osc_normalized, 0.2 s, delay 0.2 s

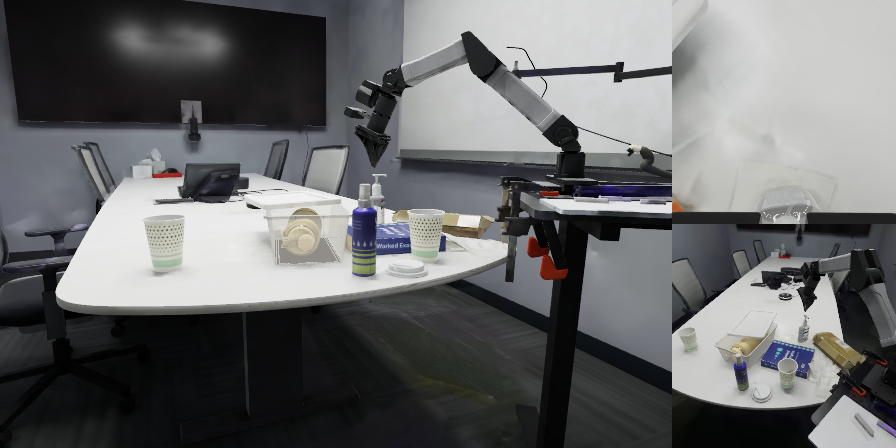R 508 -157 213, 41 -12 -90, -29 -96 0, 0. Camera 308 1168 265, 23 -96 -18, -97 -24 0

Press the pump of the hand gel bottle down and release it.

[-0.050, 0.016, -0.089, 0.023, 0.056, -0.001, 1.00]
